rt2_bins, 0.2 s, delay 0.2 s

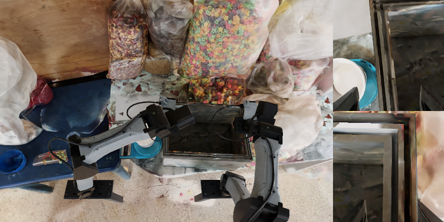R 253 -363 183, 54 0 -84, -1 -100 -1, 47. L 226 -39 240, 50 -8 -86, -10 -99 3, 60. Camera -96 -22 943, 47 -2 -88, 0 -100 2

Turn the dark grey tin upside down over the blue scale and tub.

0 128 128 128 128 128 128 134 128 128 128 128 128 128 98
